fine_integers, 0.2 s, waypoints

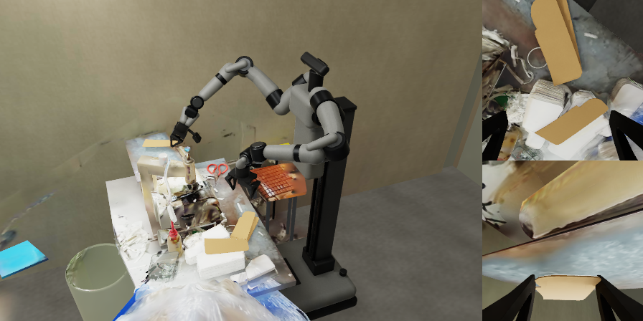R 545 -378 190, 46 -23 -86, 42 91 -2, 53. L 364 161 231, 0 0 -100, -57 82 0, 89. Camera 812 1451 1320, -27 -78 -56, -95 32 0
54549,-37819,18952,5519,25600,-1777,5331,36397,16079,23133,9425,-29916,24,8938

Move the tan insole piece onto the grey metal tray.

55980,-40240,19057,6170,25420,-2064,4734,36422,16074,23144,9442,-29901,38,9000
